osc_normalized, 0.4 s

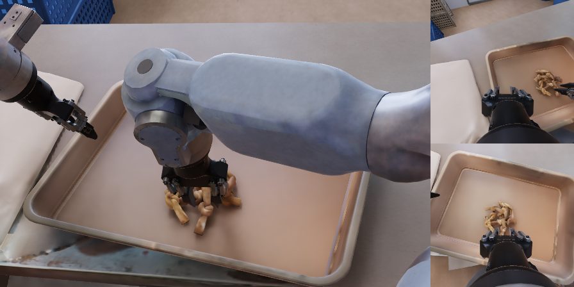R 554 -50 43, 26 0 -96, -1 -100 0, 35. L 659 161 99, 38 -21 -90, -48 -88 0, 37. Camera 0 -198 705, 71 15 -69, 11 -99 -11

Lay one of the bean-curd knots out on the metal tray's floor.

[0.012, -0.003, -0.063, 0.000, 0.000, 0.000, 0.31, 0.000, 0.000, 0.000, 0.000, 0.000, 0.000, 0.30]
